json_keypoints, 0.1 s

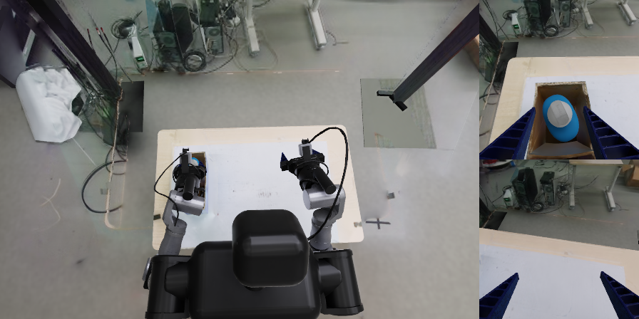R 443 -207 308, 81 16 -56, 19 -98 0, 103. L 438 219 220, 77 2 -64, 2 -100 0, 63. Camera 57 41 1389, 31 -2 -95, -4 -100 1
{"right": {"points": [345.5, -226.0, 375.9, 431.2, -146.8, 308.2, 454.5, -267.9, 308.3]}, "left": {"points": [346.1, 216.8, 297.1, 438.9, 177.2, 220.0, 437.4, 260.1, 220.2]}}

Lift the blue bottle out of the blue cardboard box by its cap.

{"left": {"points": [348.4, 217.5, 281.3, 440.8, 178.5, 203.7, 439.3, 260.3, 204.0]}}
